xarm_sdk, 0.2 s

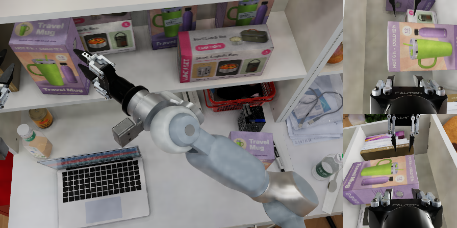R 644 200 527, 73 67 -12, 18 -2 98, 47. L 656 362 532, 95 -26 -17, -16 3 -99, 46. Camera 169 40 1172, 44 -5 -90, -11 -99 0
right.set_servo_cartesian([643.7, 200.3, 527.5, 96.7, -7.7, 131.6])
right.set_gripper_position(390)
left.set_servo_cartesian([656.3, 361.6, 532.4, -99.7, -0.5, -104.9])
left.set_gripper_position(382)

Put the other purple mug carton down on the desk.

right.set_servo_cartesian([683.5, 196.6, 525.6, 97.1, -7.3, 129.1])
right.set_gripper_position(380)
left.set_servo_cartesian([697.3, 361.2, 529.8, -99.7, -2.2, -110.4])
left.set_gripper_position(379)
